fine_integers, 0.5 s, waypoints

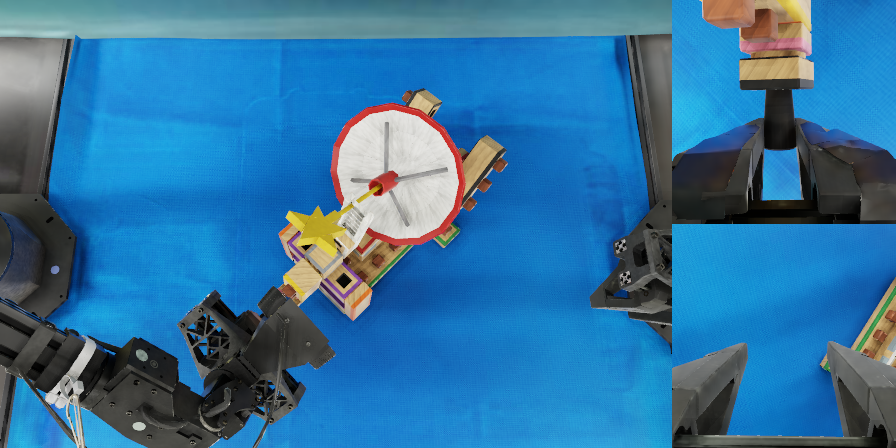R -71 -274 203, -15 43 -89, 16 90 40, 43. L -76 102 70, 56 -15 -82, -67 -66 -34, 15. Camera -174 -5 791, 30 2 -95, 2 -100 -2
-7085,-27374,20324,-1931,-28867,-6367,4318,-7578,10218,6951,-26144,12418,-9018,1484

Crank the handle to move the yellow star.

-7074,-27385,20315,-1933,-28853,-6383,4322,-5771,11996,8116,-26223,12372,-8967,0
